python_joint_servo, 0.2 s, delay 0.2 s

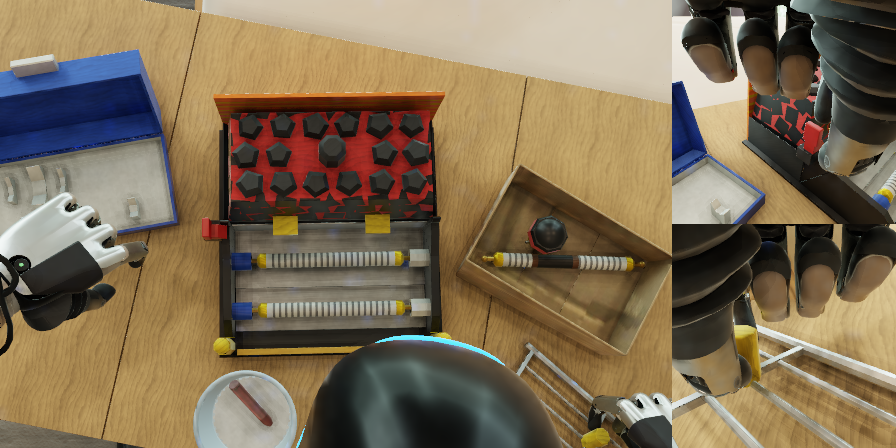R joints 11 -51 -50 14 -18 -57 44, 117 -263 65, -24 49 -84, -97 -17 18, 16, tips -10 -91 134, -11 -119 136, 0 -89 87, 13 -92 84, 29 -94 79. L joints 9 72 2 -19 22 -22 13, 185 196 179, -3 -30 -95, 85 -51 13, 22, tips -7 86 142, -9 121 144, 3 86 87, 16 91 87, 32 92 84. Camera 149 27 879, 16 0 -99, 18 -98 3
right.servo_j([0.193, -0.885, -0.875, 0.239, -0.320, -0.995, 0.767])
right.gripper.move(0.016)
right.move_thumb(-0.010, -0.091, 0.134)
right.move_index(-0.011, -0.119, 0.136)
right.move_middle(0.000, -0.089, 0.087)
right.move_ring(0.013, -0.092, 0.084)
right.move_little(0.029, -0.094, 0.079)
left.servo_j([0.158, 1.260, 0.033, -0.336, 0.387, -0.379, 0.227])
left.gripper.move(0.022)
left.move_thumb(-0.007, 0.086, 0.142)
left.move_index(-0.009, 0.121, 0.144)
left.move_middle(0.003, 0.086, 0.087)
left.move_ring(0.016, 0.091, 0.087)
left.move_little(0.032, 0.092, 0.084)

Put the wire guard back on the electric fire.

right.servo_j([0.331, -0.914, -0.960, 0.034, -0.141, -0.858, 0.864])
right.gripper.move(0.000)
right.move_index(-0.011, -0.119, 0.135)
left.servo_j([0.158, 1.260, 0.032, -0.335, 0.386, -0.379, 0.227])
left.gripper.move(0.020)
left.move_thumb(-0.008, 0.085, 0.142)
